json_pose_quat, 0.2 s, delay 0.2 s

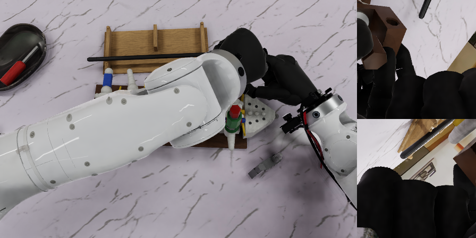R 473 -119 88, 4 99 -14, -100 3 -3, 18, tips -12 -129 205, -5 -150 197, -24 -125 103, -9 -127 94, 10 -120 89. L 448 -97 125, 1 -1 -100, 82 -58 1, 14, tips 1 148 192, 3 161 184, -15 136 94, 0 135 82, 16 126 79. Camera 151 -2 700, 35 2 -93, 0 -100 -2
{"right": {"position": [0.473, -0.119, 0.088], "rotation": [0.479, -0.531, 0.537, 0.449], "gripper": 0.018, "thumb": [-0.012, -0.129, 0.205], "index": [-0.005, -0.150, 0.197], "middle": [-0.024, -0.125, 0.103], "ring": [-0.009, -0.127, 0.094], "little": [0.010, -0.120, 0.089]}, "left": {"position": [0.448, -0.097, 0.125], "rotation": [0.005, 0.888, 0.461, 0.000], "gripper": 0.014, "thumb": [0.001, 0.148, 0.192], "index": [0.003, 0.161, 0.184], "middle": [-0.015, 0.136, 0.094], "ring": [0.000, 0.135, 0.082], "little": [0.016, 0.126, 0.079]}}

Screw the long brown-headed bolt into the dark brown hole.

{"right": {"position": [0.473, -0.118, 0.088], "rotation": [0.478, -0.532, 0.536, 0.450], "gripper": 0.000, "thumb": [-0.012, -0.129, 0.206], "index": [-0.005, -0.150, 0.198]}, "left": {"position": [0.449, -0.094, 0.124], "rotation": [0.000, 0.957, 0.291, 0.001], "gripper": 0.000}}
